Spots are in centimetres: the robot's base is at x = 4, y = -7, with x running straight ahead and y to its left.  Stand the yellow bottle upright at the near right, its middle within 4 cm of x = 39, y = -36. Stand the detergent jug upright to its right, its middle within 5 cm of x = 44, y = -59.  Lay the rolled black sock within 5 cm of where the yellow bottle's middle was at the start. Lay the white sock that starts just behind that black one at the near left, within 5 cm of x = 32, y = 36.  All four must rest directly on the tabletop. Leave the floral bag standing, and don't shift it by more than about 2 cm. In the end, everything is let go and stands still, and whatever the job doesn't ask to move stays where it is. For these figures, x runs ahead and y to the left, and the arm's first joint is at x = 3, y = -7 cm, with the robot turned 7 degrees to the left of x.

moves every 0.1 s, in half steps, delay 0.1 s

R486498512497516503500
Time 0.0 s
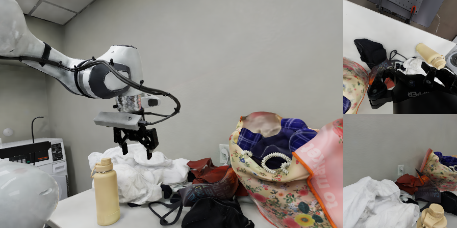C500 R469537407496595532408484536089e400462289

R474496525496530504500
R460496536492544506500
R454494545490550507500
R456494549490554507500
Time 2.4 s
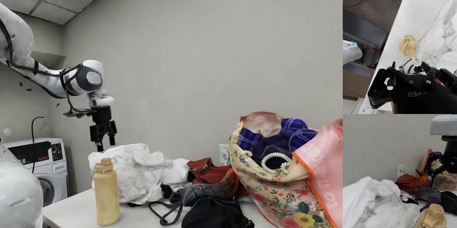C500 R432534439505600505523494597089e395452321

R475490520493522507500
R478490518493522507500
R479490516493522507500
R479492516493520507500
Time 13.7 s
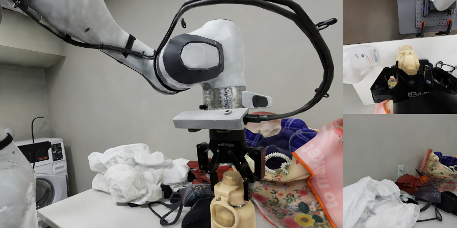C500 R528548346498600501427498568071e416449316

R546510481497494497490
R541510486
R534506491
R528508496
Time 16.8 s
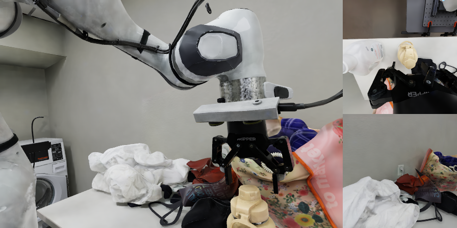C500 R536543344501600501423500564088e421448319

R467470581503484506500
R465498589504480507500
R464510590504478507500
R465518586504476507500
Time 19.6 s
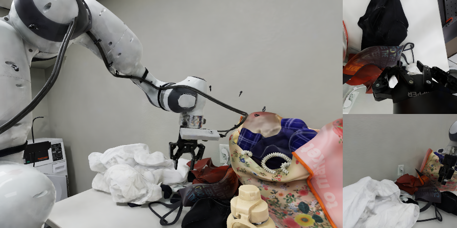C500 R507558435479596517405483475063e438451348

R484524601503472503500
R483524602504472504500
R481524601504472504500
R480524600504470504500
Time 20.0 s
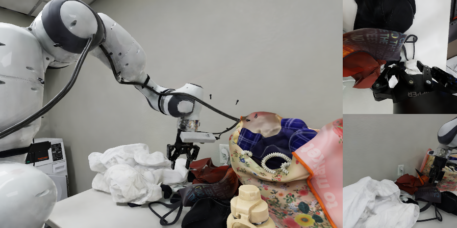C500 R504561447476596517408484463063e441454355

R478526598503470506500
R477526597503470506500
R477528597503474506500
R477532594502478504500
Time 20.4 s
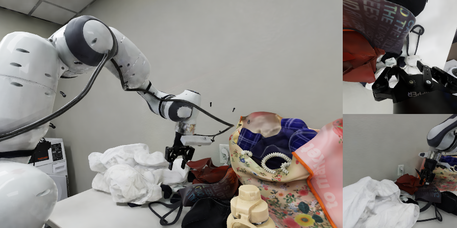C500 R500565460473595517415485450063e445459364

R481526575499484504500
R482526566497490503500
R483524558497494503500
R484522551497496503500
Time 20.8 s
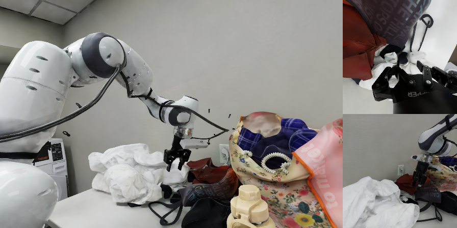C500 R497570473471594517419485443063e448464372

R485518544
R487518537
R489516531
R489516529
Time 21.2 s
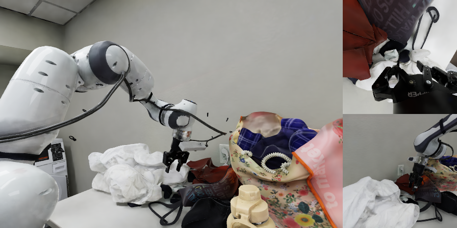C500 R495573478470594517421485441063e449467376

R489514526
R489514526
R489514526
R491514527
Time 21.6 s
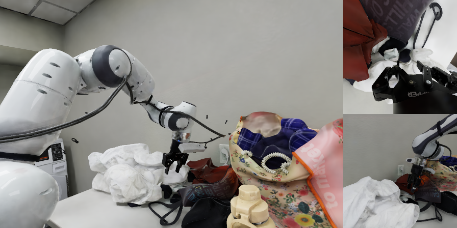C500 R494575480469594516421484440063e449469377

R492510523
R495506520
R496502516
R498500514
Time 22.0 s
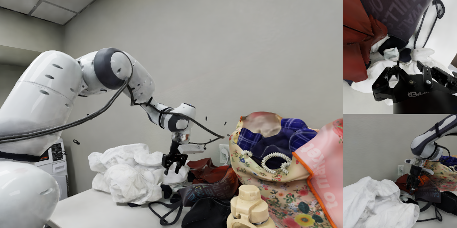C500 R493577481469594516422484440063e450470379

R498500514
R496502513496504499500
R496502510
R499504504
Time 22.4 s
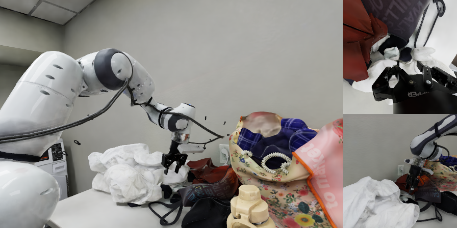C500 R493576482469594516421484441063e450470379

hold
R507502496
R507500493
R504498493
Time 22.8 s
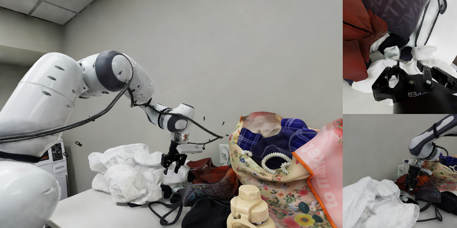C500 R493577484469594516420484442063e450471380

R501498493
R498498493
R497498494
R498498496
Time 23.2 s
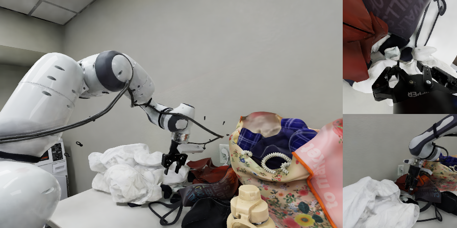C500 R493577483470594515420484442063e450471380

hold
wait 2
R490520502
R485542505
R476564508
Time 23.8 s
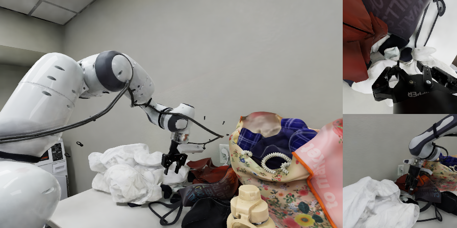C500 R493577483470594515421483442063e449471380

R472582512
R472586515
R472582518
R475568518507502501500
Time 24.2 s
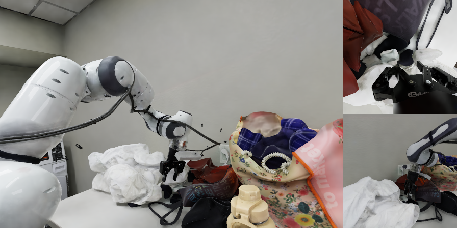C500 R490586483470594512421482441063e450474383

R478558518507504501500
R482546516507504501500
R483538515509504503500
R486530514509504503500
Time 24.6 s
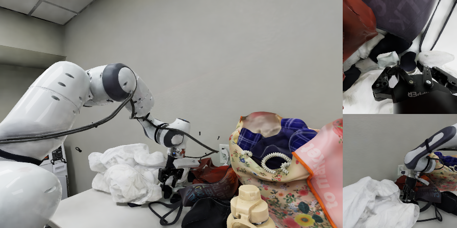C500 R488595484470595511421482441063e450477386

R485524513507504504500
R485518510507502504500
R485516510507502504500
R485514510507502504500
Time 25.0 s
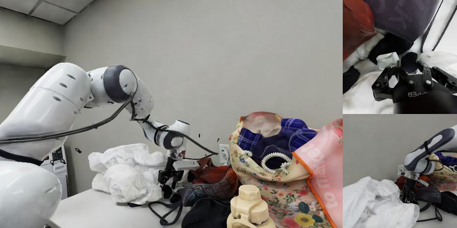C500 R487597485471595512421483442063e450478387

R488514510507502504500
R488514510507502504500
R488514510507502504500
R486512509506500503460
R487510505506500503460
R492506500504498501460
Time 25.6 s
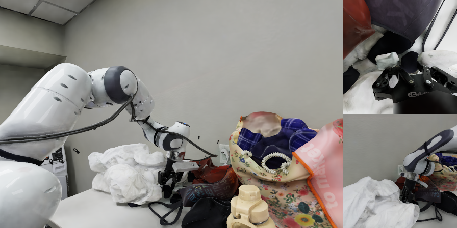C500 R486599486470594514420483442055e450479387

R503500497503500500460
R504500496500500500460
R504500496499500499460
R504500496499500499460
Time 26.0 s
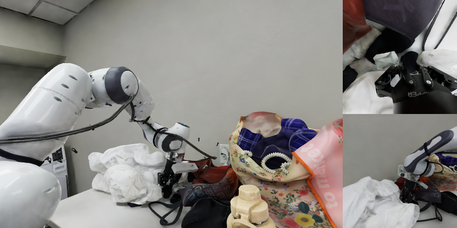C500 R485599487469594515420483442044e451479387

R504500496
R504500496
R504500496
R503500494
R508486491
R512472490
R519448485
R526426484
R526406481
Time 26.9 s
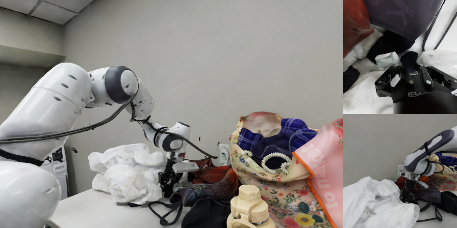C500 R487598486469594516420484443044e451478386

R526394478
R525392477
R524394478
R518422484
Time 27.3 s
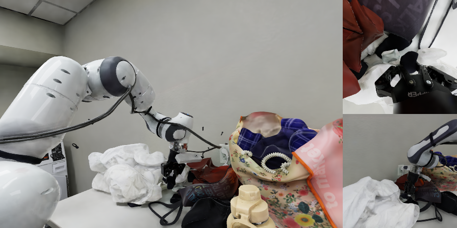C500 R491586484469594517420484442044e451474382

R510448490
R504470496
R500482497
R501484499
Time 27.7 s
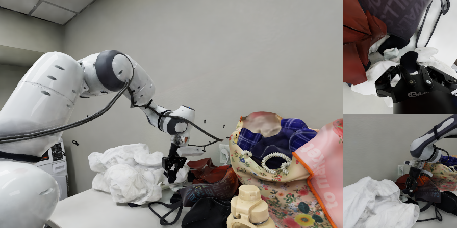C500 R493580483469594517420485442044e450471380

R501484499
R501484501
R503486503
R503490503
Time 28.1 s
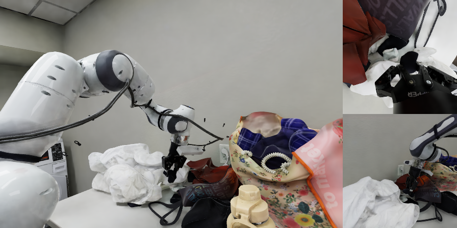C500 R492579482469594515421483442044e450471380

R501496501
hold
hold
hold
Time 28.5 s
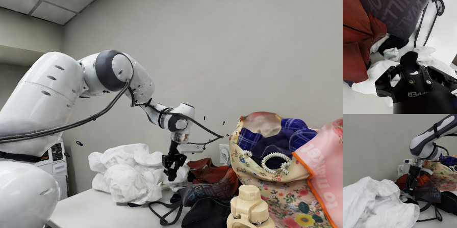C500 R493577482469594515420483442044e450471380

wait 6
R501494484500502500490
R501484467500504500490
R501468443500508500490
R501452424501512499490
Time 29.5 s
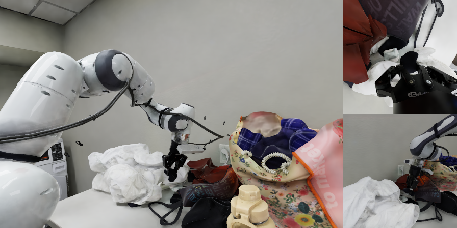C500 R493577482469594515420483443043e450471380

R494442408503514500490
R486438401503516500490
R468448400503518500490
R454458401504518498490
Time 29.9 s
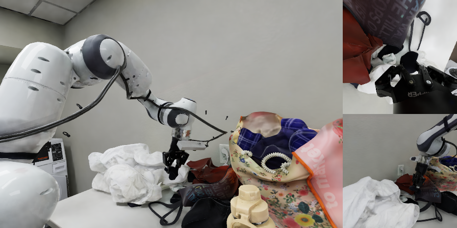C500 R495571470470594515417482448043e446463371

R436474408504518498490
R424484411506516497490
R416494420506516497490
R409498427507518498490
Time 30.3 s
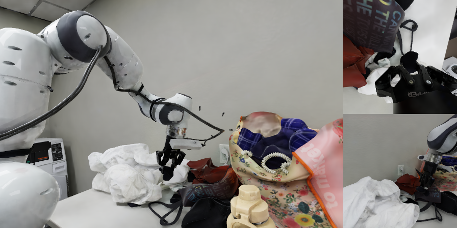C500 R488568458471594517413481454043e440456360

R405502432507518498490
R404502436507518498490
R402504443507518498490
R403504446507518498490
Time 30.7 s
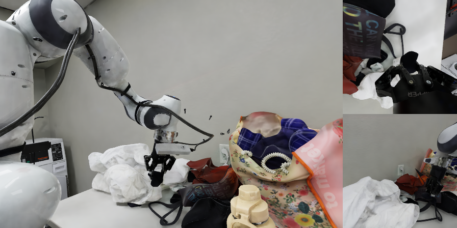C500 R476570449473595518410482460043e433451351

R401508453507520498490
R403510457507520498490
R403516466507520498490
R403518471508518497490
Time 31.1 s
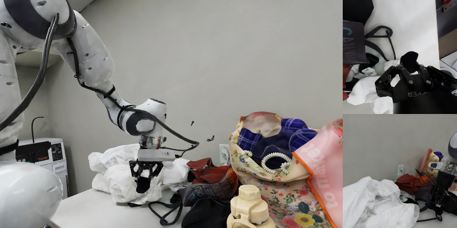C500 R465572443474594520408481466043e428449343

R406524482508518497490
R408526489507518498490
R411530501506520497490
R417532509506520497490
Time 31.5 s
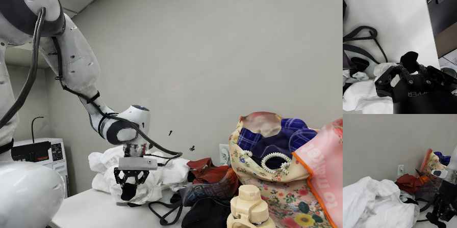C500 R449578441475594522405481474043e424448339

R421536516506520497490
R423542520506518497490
R433550521504518498490
R441552521503516497490
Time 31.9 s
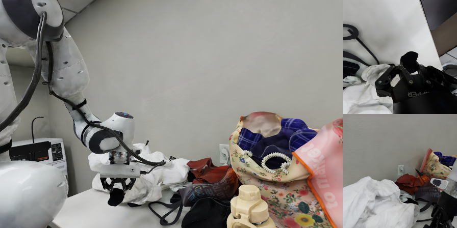C500 R437582442477594525404482480043e422448341

R461542518503512497490
R475540515503510497490
R483534515503508497490
R488530516504506498490
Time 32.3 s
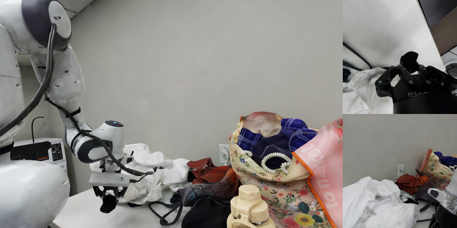C500 R429589444479594526403482485043e421449348

R490522516
R495520517
R499518516
R503518514
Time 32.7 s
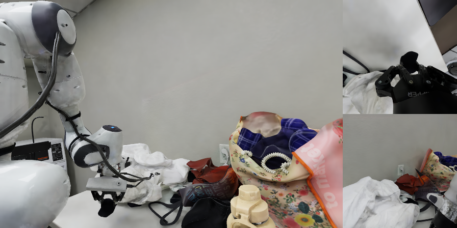C500 R426594445479594526402482488043e422450352

R503518514
R503518514504498496490
R502518513504498496490
R503512511506498497536
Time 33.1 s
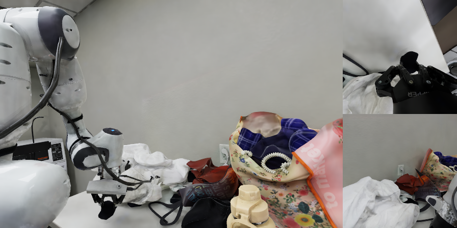C500 R426597445479594526402482488043e422451355

R503506511506500497536
R504502510506500497536
R504498510506500497529
R506498508504500496520
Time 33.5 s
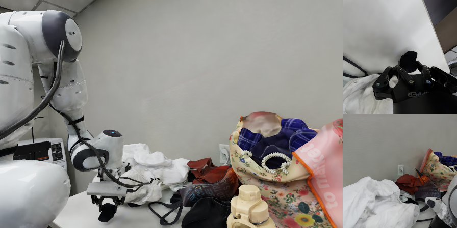C500 R426598445479594526402482488063e422452357

R506498508504500496511
R504500507
R503500503
hold
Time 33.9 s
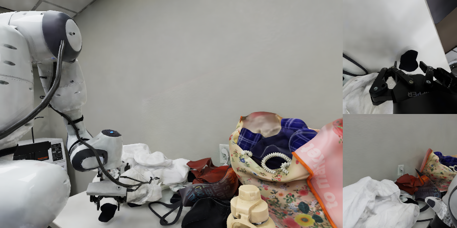C500 R426598446480594527402483487079e422452357

R504502501
hold
hold
hold
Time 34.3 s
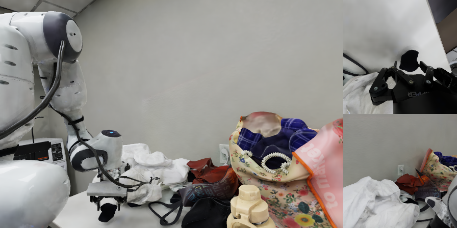C500 R427598447481594528402484487079e422452358

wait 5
R505466489
R512434478
R532408470
R550390454499498501500
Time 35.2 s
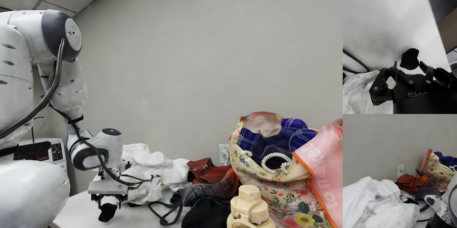C500 R428595448481594528402485486079e422451355

R568402446501496499500
R576420443501492496500
R581444447503490494500
R581460453501486493500
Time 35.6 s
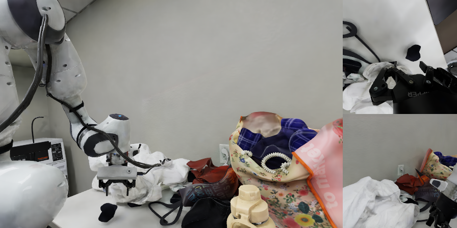C500 R438582445482594531402486484079e421448342

R585470463501484493500
R586474471501482493500
R586476485501482493500
R585474501501480493500
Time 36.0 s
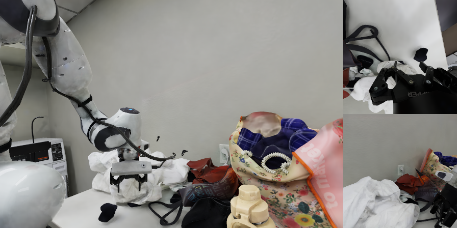C500 R452578442485593532403492478079e422448337

R585478515501480493500
R584484525501480493500
R583494538501482493500
R580500546500482492500
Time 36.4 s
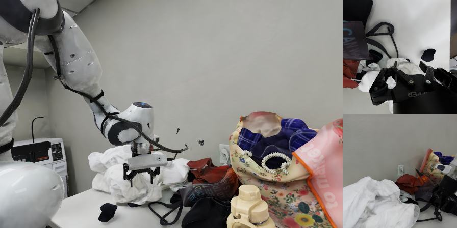C500 R464573445487593535405497470079e425448339

R576506553498482493500
R572508561498480493500
R571510565498480493500
R572510569500482492500
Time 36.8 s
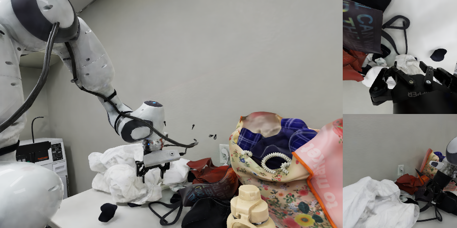C500 R474573452488592536407502464079e429449346

R571512570500482492500
R570512572501482493500
R567514572500482494500
R568514573500482494500
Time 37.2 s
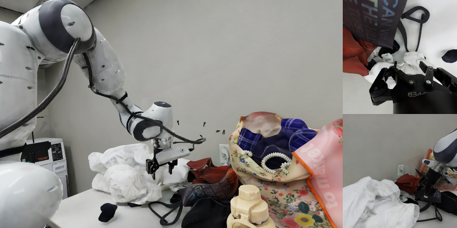C500 R485573464491592538410509456079e434453356

R565518576500482494500
R561522575500484494500
R544520556498488496500
R537524551497492500500
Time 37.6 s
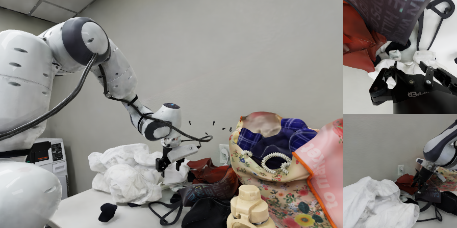C500 R494574474492591540414514451079e440458365

R529522545496494502500
R526520542496496502500
R522518535
R519518529
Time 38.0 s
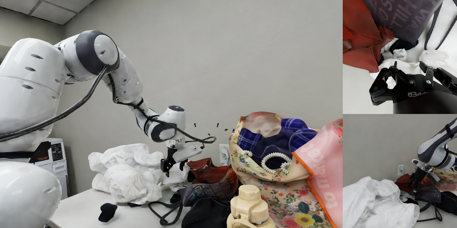C500 R498577481491591540415514449079e443462371

R513516524496496502500
R512514520496498502500
R510514515496498502500
R509514514494498503500
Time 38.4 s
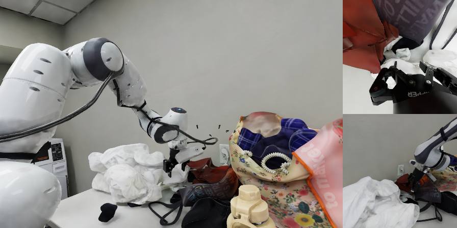C500 R501579485492591541415515449079e445465375

R506514514494498503500
R506512514493498502500
R503510508494498500500
R502508504494498500500
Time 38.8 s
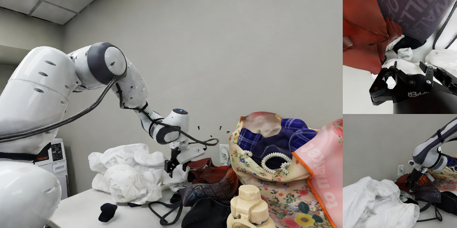C500 R502580488491591541415515449079e446467377

R499506499493498502500
R497504497493498502500
R498504496493498502500
R497504494494498500500
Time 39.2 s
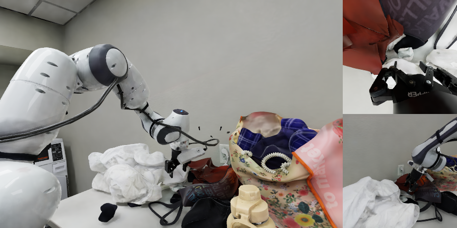C500 R502581489491591540415514449079e447468378

R500504494
R500502494
hold
hold
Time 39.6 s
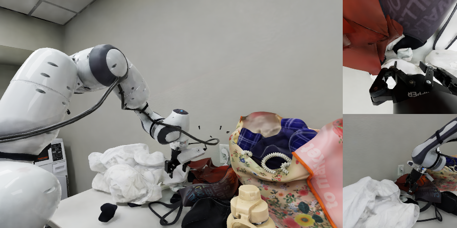C500 R502581488490592539416513447079e447468378

hold
hold
hold
hold
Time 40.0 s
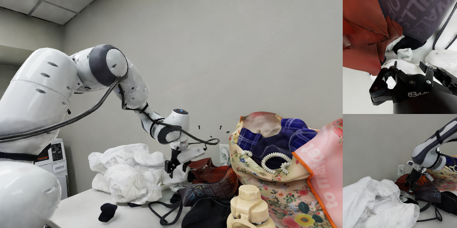C500 R502581488490592538416513448079e447468378

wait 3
R497524509500502500500
R496546518
R494570530500504500500
R494586541
R493586548504504498500
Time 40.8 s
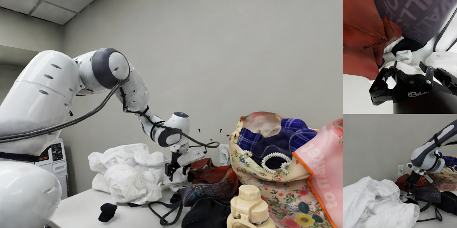C500 R501585488490592537416512448079e447470379

R494582550504504498500
R495570548506504500500
R498558545506506500500
R500546541508506500500
